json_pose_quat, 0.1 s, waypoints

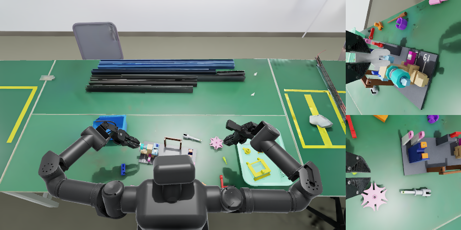R 388 -321 233, 12 41 -91, 96 -27 1, 10. L 374 222 200, -7 -72 -69, 98 7 -17, 17. Camera -161 -12 1384, 54 1 -84, 1 -100 -1
{"right": {"position": [0.388, -0.321, 0.233], "rotation": [0.129, -0.776, -0.592, -0.175], "gripper": 0.010}, "left": {"position": [0.374, 0.222, 0.200], "rotation": [0.229, 0.600, 0.695, -0.322], "gripper": 0.017}}

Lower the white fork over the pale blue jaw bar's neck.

{"right": {"position": [0.388, -0.320, 0.233], "rotation": [0.129, -0.776, -0.592, -0.174]}, "left": {"position": [0.393, 0.235, 0.196], "rotation": [0.273, 0.630, 0.638, -0.350], "gripper": 0.000}}
